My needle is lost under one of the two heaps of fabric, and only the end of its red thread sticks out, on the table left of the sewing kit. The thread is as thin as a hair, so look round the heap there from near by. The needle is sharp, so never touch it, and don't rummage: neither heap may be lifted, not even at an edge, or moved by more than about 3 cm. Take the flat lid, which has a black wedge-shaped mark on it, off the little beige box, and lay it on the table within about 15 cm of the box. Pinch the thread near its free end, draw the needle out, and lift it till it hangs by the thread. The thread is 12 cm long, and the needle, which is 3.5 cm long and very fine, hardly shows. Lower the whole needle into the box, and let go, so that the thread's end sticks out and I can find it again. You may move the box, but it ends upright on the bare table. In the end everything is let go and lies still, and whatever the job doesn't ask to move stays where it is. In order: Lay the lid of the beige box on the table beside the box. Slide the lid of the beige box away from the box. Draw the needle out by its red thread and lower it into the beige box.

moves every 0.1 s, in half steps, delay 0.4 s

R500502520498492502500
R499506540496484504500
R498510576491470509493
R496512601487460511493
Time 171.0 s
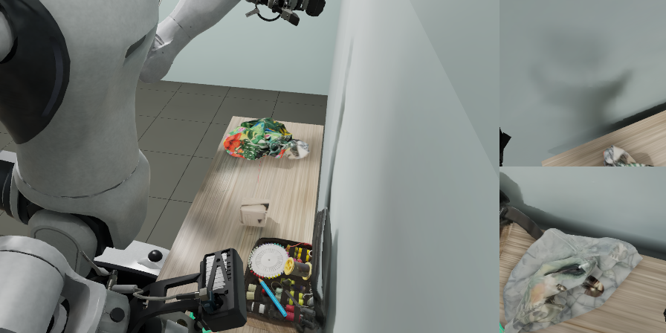C538 R501608301581558508508501400121e384597332 L539568492582524448446502416121e430593490

R498512615487456511490
R498514619487454513494
R498514621487452511492
R500512620485452511494
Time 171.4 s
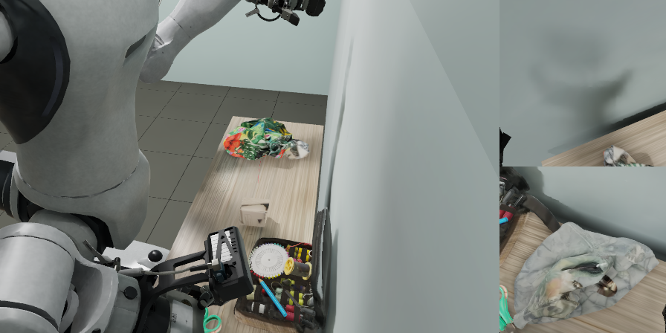C538 R501610317574563521530496405115e384596328 L539568492582524448446502416121e430593490

R498516619485452511491e553494419
R500514618487452509494e571492412
R496524615485452511492
R498526615485454511495
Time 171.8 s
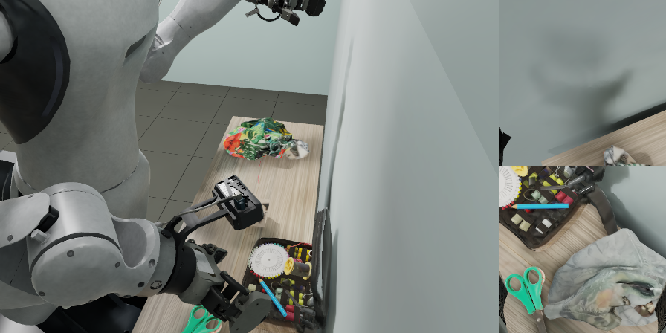C538 R500614341559573536559492420105e391596318 L539568492582524448446502416121e430593490

R502528616487454511493e614508476
R502528616487454511495e621502484
R501534608485454509492
R503530612487454509494
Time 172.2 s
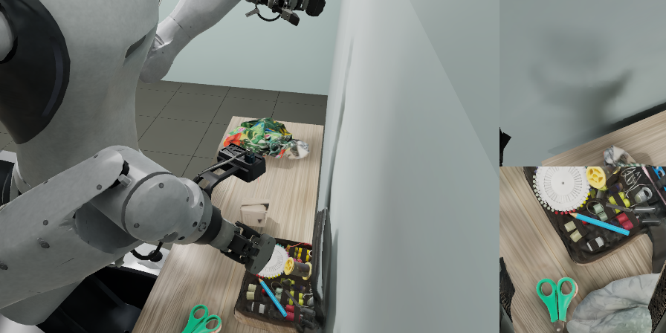C538 R499619361541580544580492440097e404596310 L539568492582524448446502416121e430593490

R501528612489456511493e630484517
R503528606487458509495e632472521
R505522578488468505495
R505512558492478503500
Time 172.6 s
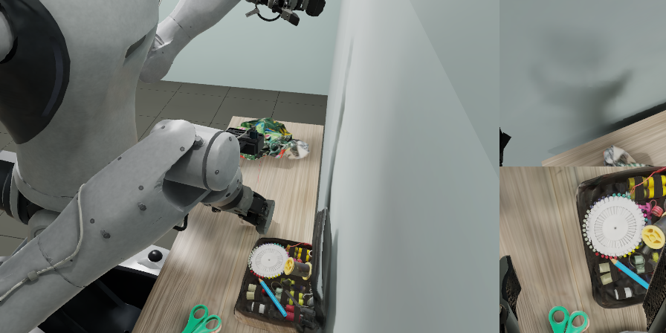C538 R498626384519587546595496469089e427597311 L539568492582524448446502416121e430593490

R503506530496488502500e539486511
R501500512e520488498
hold
hold
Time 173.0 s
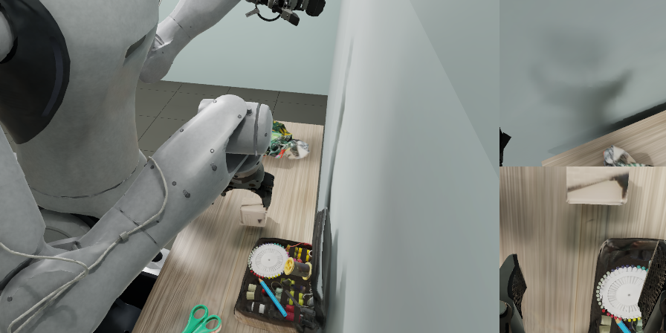C538 R498631400504591542600500492083e445594315 L539568492582524448446502416121e430593490

hold
hold
R502508506494502501500
R505516512486504501500
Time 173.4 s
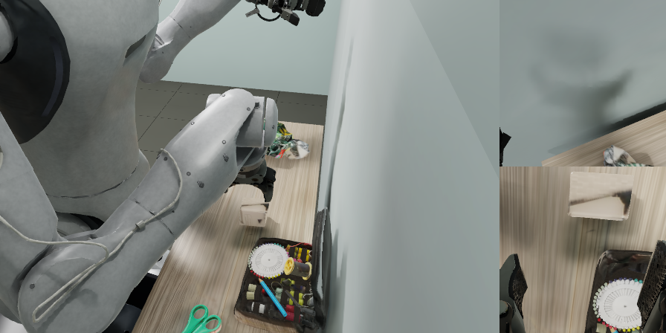C538 R498631402503591541600500494083e451592317 L539568492582524448446502416121e430593490

R508528525474504502500e580456519
R512538529462504503500e609432535
R519542531456504502500
R521542534454504500500
R517538531466502501500e572436586
R514532521476500498500e540458567
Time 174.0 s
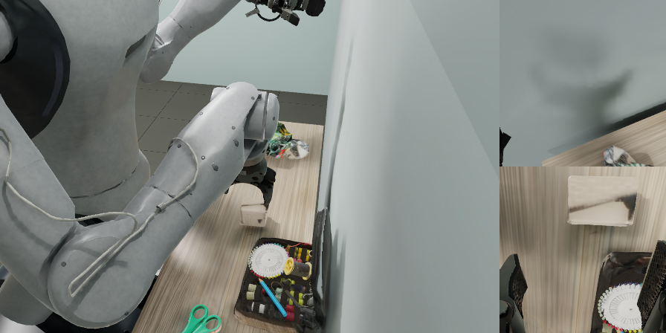C538 R499638406501598522599502488083e462584324 L539568492582524448446502416121e430593490

R511532509488500497500
R501534508
R500522502
R496508502e508488503
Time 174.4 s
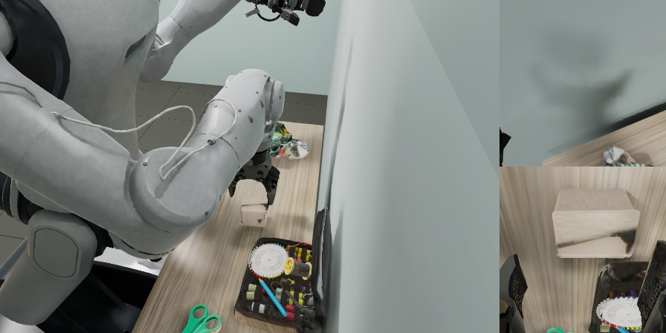C538 R502646410500600501599500485083e474576334 L539568492582524448446502416121e430593490

R498500504e510486501
hold
hold
hold
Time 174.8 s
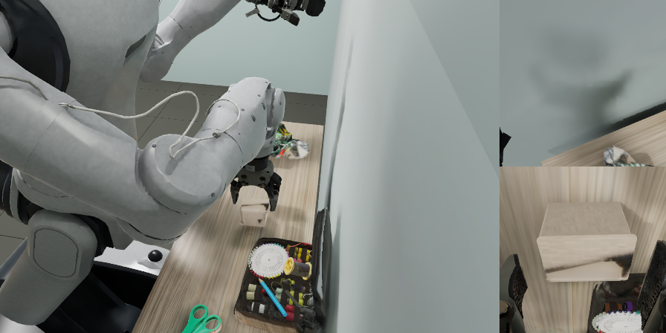C538 R502650411500600500599500485083e476574338 L539568492582524448446502416121e430593490

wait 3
R498500500500500500473
R500500500500500500473
R500500500500500500482
R500500500500500500491
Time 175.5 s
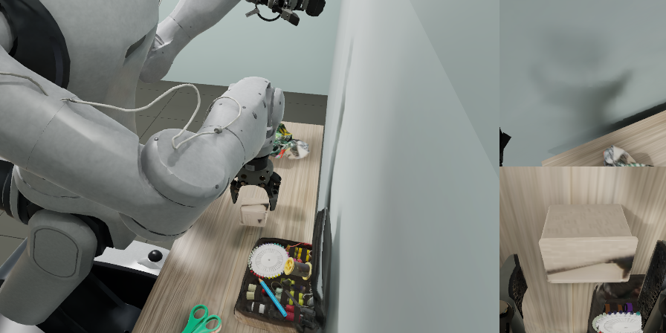C538 R502650411501600500599499486083e476573338 L539568492582524448446502416121e430593490

R500500500500500500491
R500500500500500500491
R500484500 L493510493502504502500
R498468498 L489520487506510503500
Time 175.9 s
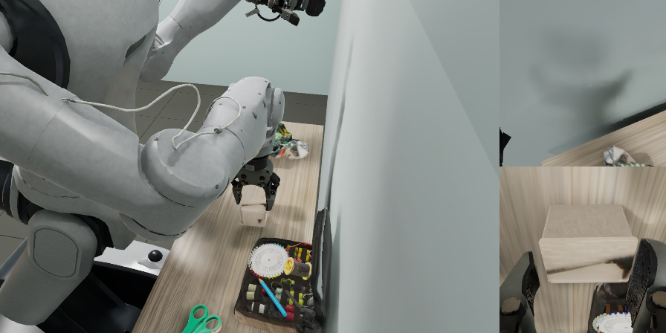C538 R502650411501600500599499486065e477573338 L539568492582524448446502416121e430593491

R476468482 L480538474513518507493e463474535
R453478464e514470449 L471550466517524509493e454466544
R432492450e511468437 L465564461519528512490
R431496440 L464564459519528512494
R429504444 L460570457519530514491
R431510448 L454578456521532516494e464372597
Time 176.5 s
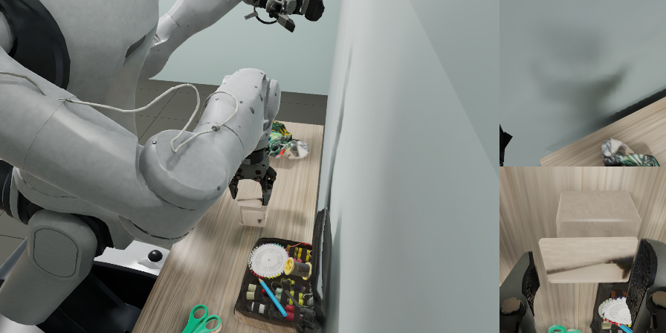C538 R496645409499600501599501485065e477571333 L535574488575531441436507423115e424587497

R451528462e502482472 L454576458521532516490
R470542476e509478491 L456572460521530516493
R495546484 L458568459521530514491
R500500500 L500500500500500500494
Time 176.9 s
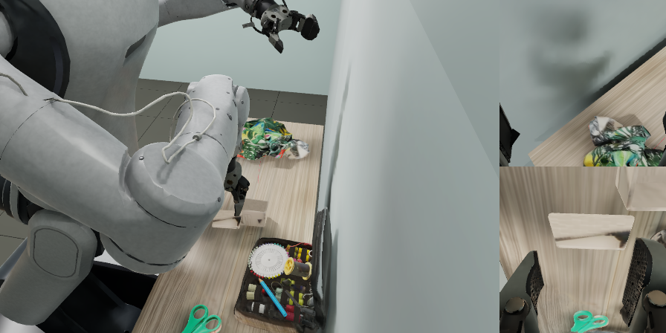C538 R483645399501600500599499485057e477568323 L529586479559543432422511439105e415570512

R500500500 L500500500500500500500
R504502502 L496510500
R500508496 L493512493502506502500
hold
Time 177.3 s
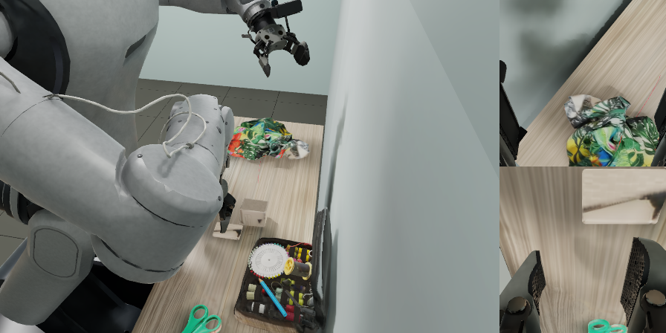C538 R479651396500600500599500485056e477567320 L523595473546554429413511452094e416557521

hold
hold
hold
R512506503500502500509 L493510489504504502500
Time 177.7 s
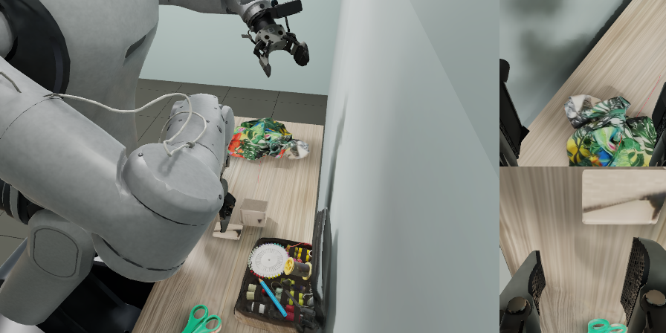C538 R479651396501600500599499486056e477567321 L523596473545555429412512453093e416557521

R525512508500502500509 L486520481508508505500
R535518513500502500518 L473540464513518509493e522462522
R538524517500504500514e516486529 L464554453517524511493e533452529
R523530512500502500508e514486525 L453566444519528512491
R516532503 L453566440519530512494
R504520500 L455566440519530512491e577446530
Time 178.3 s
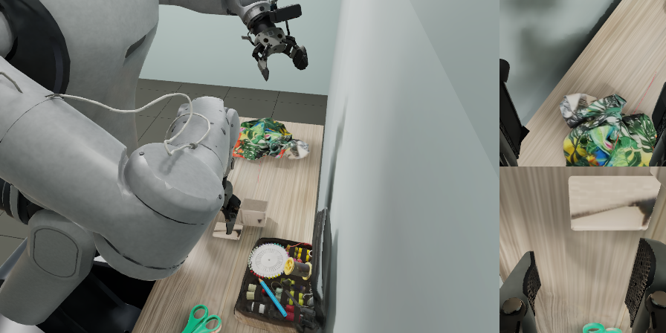C538 R484655397500600500599500484072e478567323 L520601469537561430408511461089e420554524

R500506502 L455564442521530512494e597432528
L447568444521530514492
L451564448519528514494
Re510484505 L465548461515522511494
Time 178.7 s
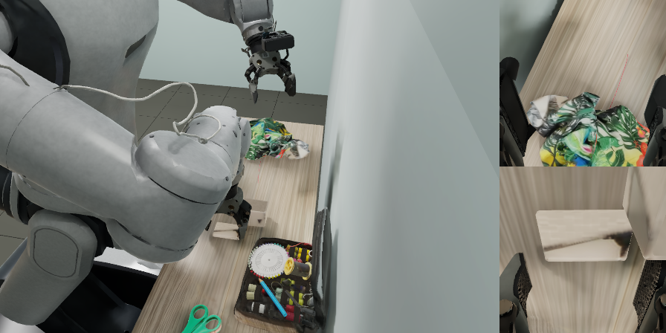C538 R487659398501600500599499484077e479566326 L512614457518573434402508482079e433544528

Re510480505 L474534474511518507500
R504498500 L485518489506508503500
L492508499
hold
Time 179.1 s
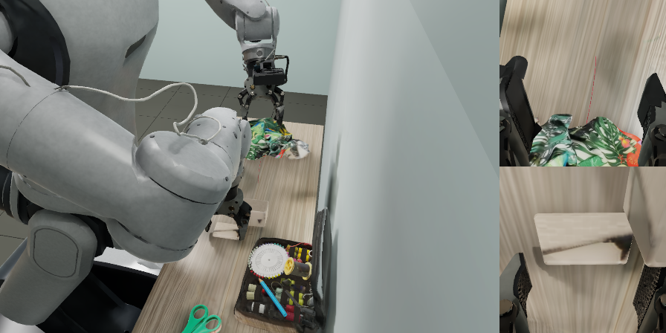C538 R486660399500600500599500484077e479566326 L504625448503580441400502498072e450534530

hold
hold
hold
hold
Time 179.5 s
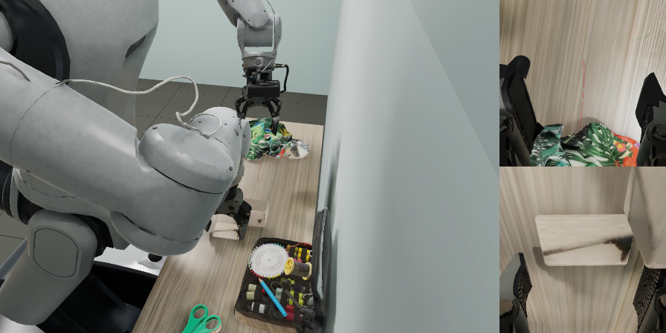C538 R487659399501600500599499484077e480564327 L503627447500582443400501501070e459527529

hold
hold
R500502500
R500504500
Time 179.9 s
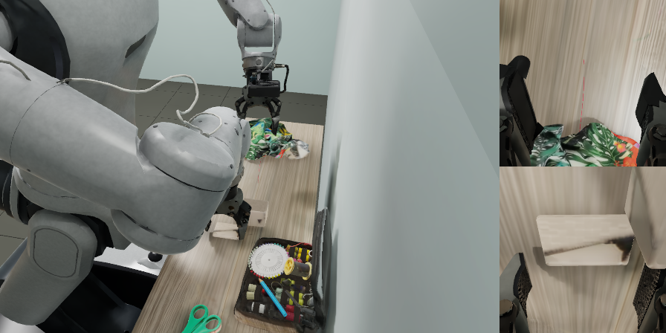C538 R486659399501600500599499484077e480564327 L503627447500582443400500501070e459527529

R500504498
R500504500
R500506500
R498506500
R498506500
R498506500e504492504
R498506500e504492504
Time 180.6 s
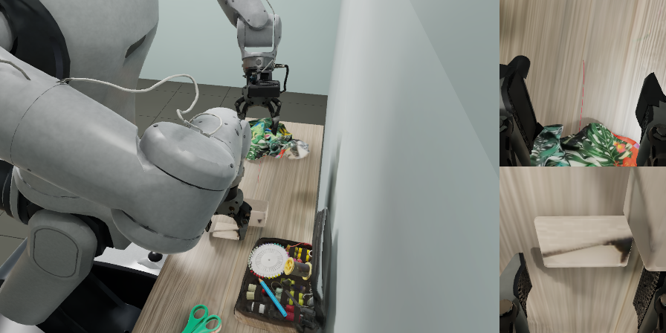C538 R487660399501600500599499484077e480564327 L503627447500582443400500501070e459527529

R502504498
R500500500
hold
hold
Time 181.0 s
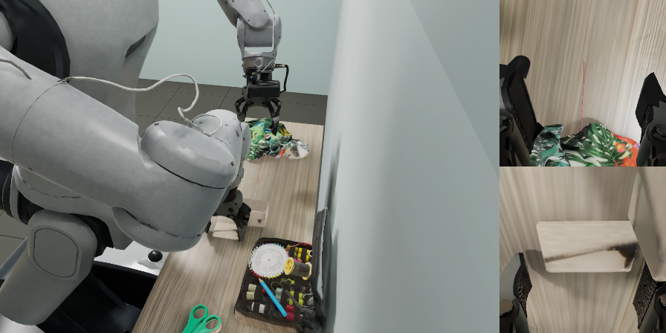C538 R486661399500600500599500484077e480564328 L503627447500582443400500501070e459527529

hold
hold
hold
hold
